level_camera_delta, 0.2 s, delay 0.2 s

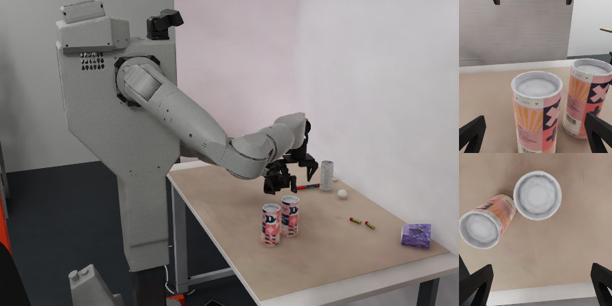R 250 693 1608, -1 100 0, 98 1 21, 89. L 222 794 1725, 22 7 -97, -98 1 -22, 89. Camera 941, 0 34 94, 100 0 0

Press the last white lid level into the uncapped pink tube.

done
